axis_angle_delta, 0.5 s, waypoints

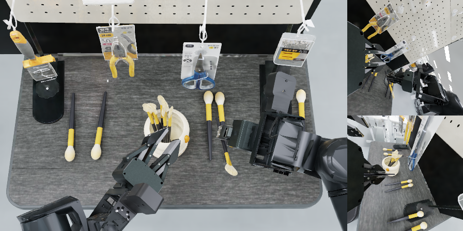R 502 -101 180, 37 44 -82, -4 -87 -49, 7. L 457 21 248, 85 -51 -10, -49 -72 -50, 26. Camera 132 -9 1143, 39 2 -92, 5 -100 0

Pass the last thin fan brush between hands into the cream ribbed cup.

right position: -1.1 6.2 4.9; rotation: 0.74 0.63 0.22 17.5; gripper: 0.0
left position: -3.0 -1.0 2.1; rotation: 0.50 -0.80 -0.34 16.7; gripper: 2.6
